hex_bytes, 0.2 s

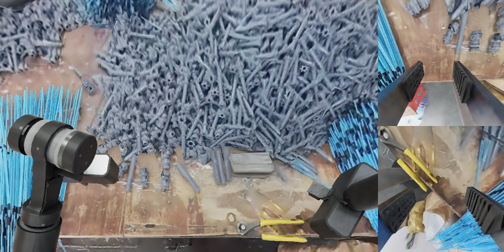R 286 629 84, -1 100 0, 65 1 76, 66. L -227 633 151, 1 100 1, 100 -1 -4, 42. Camera 746, -1 91 42, 100 1 0

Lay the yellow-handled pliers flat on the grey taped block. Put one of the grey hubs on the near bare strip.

8FB66D8C27FC7FC5152E086BAA788A7F97F882F797
